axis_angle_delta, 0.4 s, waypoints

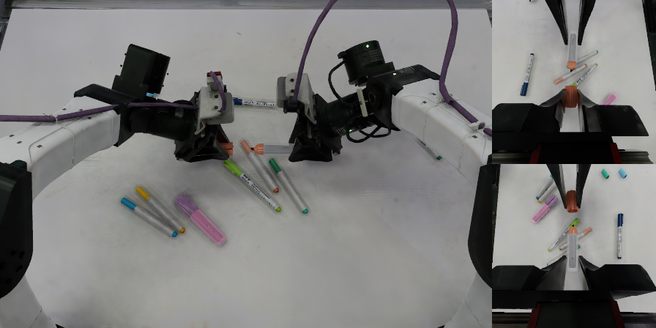R 350 -76 97, -4 79 -61, 100 -1 -7, 22. L 350 48 96, 0 -86 -52, -100 -3 5, 25. Camera 4 1 802, 41 1 -91, 1 -100 -1

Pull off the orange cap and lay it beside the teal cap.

right position: -0.6 -14.0 -2.3; rotation: -0.09 0.00 -1.00 22.3; gripper: 0.0
left position: 4.1 12.8 -3.5; rotation: 0.04 -0.03 1.00 22.5; gripper: 0.0
